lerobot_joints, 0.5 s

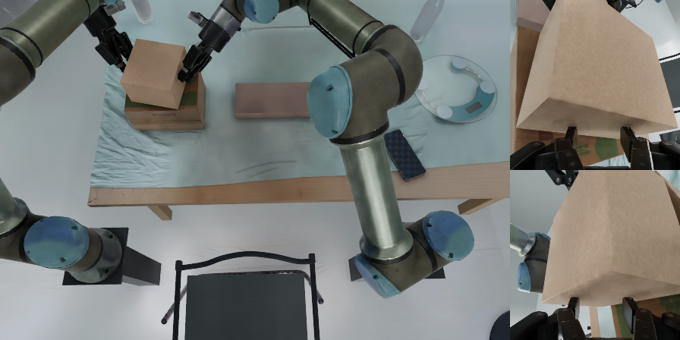R joints 116 -44 58 -76 -32 129, 469 187 194, -60 65 -47, 54 -10 -83, 49. L joints 79 -66 83 -75 -121 -90, 503 346 196, -55 -42 -72, -83 15 54, 50. Camera -157 -16 993, 39 1 -92, -1 -100 -1
{"right_j1.pos": 116.2, "right_j2.pos": -44.0, "right_j3.pos": 58.1, "right_j4.pos": -76.0, "right_j5.pos": -32.1, "right_j6.pos": 129.1, "right_grip.pos": 56, "left_j1.pos": 78.9, "left_j2.pos": -66.0, "left_j3.pos": 82.5, "left_j4.pos": -75.4, "left_j5.pos": -121.5, "left_j6.pos": -89.9, "left_grip.pos": 57}

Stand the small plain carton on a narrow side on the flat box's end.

{"right_j1.pos": 114.9, "right_j2.pos": -49.2, "right_j3.pos": 60.5, "right_j4.pos": -77.3, "right_j5.pos": -34.9, "right_j6.pos": 128.9, "right_grip.pos": 57, "left_j1.pos": 76.5, "left_j2.pos": -69.9, "left_j3.pos": 82.8, "left_j4.pos": -77.4, "left_j5.pos": -123.1, "left_j6.pos": -92.7, "left_grip.pos": 58}
